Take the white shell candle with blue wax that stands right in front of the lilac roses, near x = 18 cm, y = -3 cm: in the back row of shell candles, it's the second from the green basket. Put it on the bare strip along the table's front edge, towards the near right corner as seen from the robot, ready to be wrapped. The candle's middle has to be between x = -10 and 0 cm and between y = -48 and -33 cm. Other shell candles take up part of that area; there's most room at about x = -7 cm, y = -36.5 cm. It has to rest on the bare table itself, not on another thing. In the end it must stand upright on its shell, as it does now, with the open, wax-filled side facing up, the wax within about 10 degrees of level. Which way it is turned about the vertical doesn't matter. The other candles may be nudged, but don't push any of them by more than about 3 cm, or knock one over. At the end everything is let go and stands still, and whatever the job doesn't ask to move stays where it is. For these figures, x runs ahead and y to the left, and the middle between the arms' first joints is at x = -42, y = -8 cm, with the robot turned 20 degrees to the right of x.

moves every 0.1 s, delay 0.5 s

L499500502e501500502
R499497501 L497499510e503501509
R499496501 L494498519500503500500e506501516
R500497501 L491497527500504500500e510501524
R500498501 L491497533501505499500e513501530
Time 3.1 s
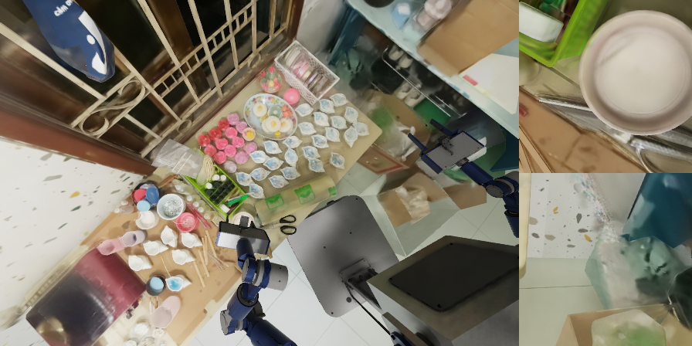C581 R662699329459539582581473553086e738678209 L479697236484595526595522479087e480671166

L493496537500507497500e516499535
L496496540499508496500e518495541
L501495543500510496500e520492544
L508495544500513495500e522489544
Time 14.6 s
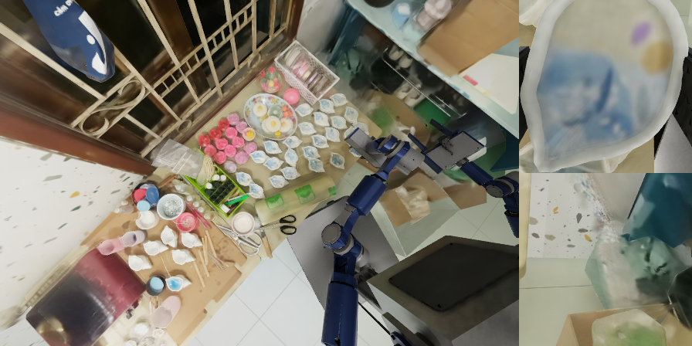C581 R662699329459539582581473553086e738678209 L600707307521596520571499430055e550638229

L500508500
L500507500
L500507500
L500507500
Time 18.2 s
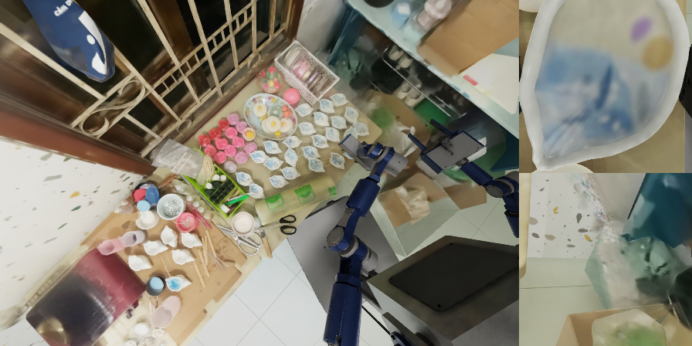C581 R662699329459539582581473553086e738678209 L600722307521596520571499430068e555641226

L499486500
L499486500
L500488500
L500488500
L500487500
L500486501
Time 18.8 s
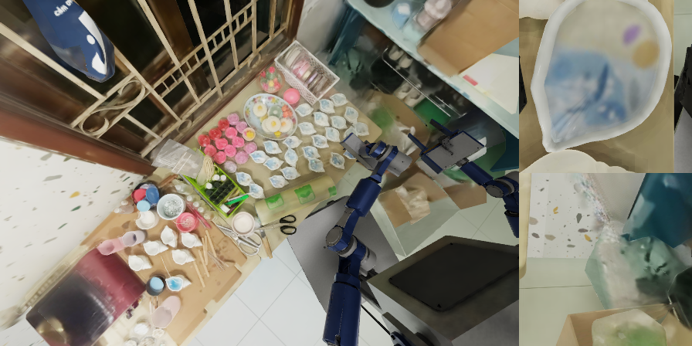C581 R662699329459539582581473553086e738678209 L600717307521596520571499429068e554641226

L500485501
L500485500
L500488500
L500494500
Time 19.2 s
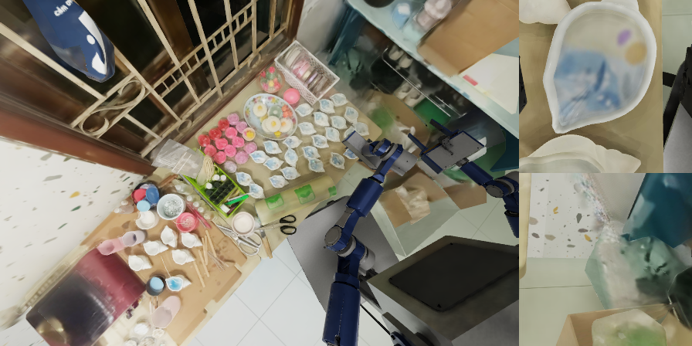C581 R662699329459539582581473553086e738678209 L600713307521596520571499429068e554641227

hold
hold
hold
hold
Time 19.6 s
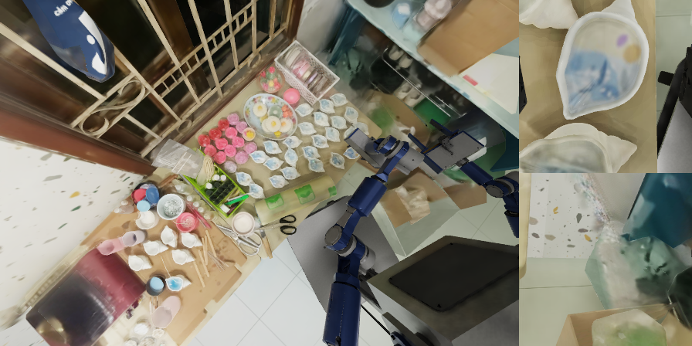C581 R662699329459539582581473553086e738678209 L600707307521596520571499429068e553640227

hold
hold
hold
hold
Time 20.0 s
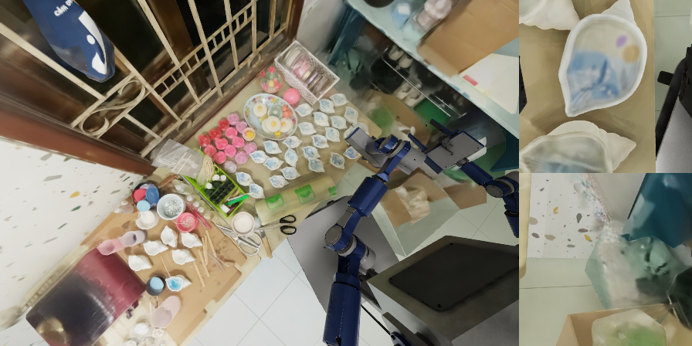C581 R662699329459539582581473553086e738678209 L600706307521596520571499429068e553639227

hold
hold
hold
hold
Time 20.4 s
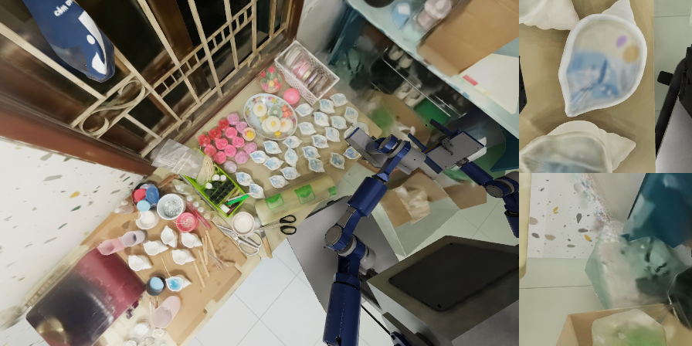C581 R662699329459539582581473553086e738678209 L600706307521596520571499429068e553639227

hold
hold
hold
hold
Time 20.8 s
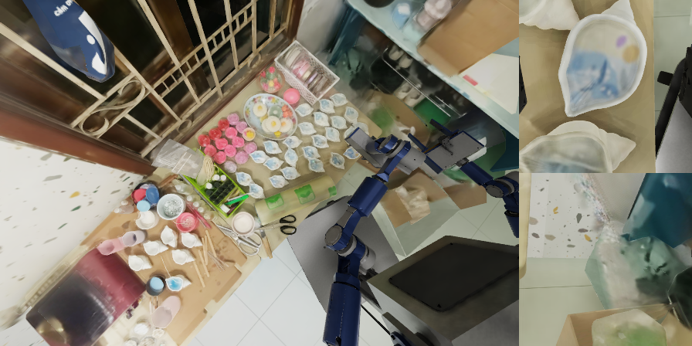C581 R662699329459539582581473553086e738678209 L600706307521596520571499429068e553639227

done
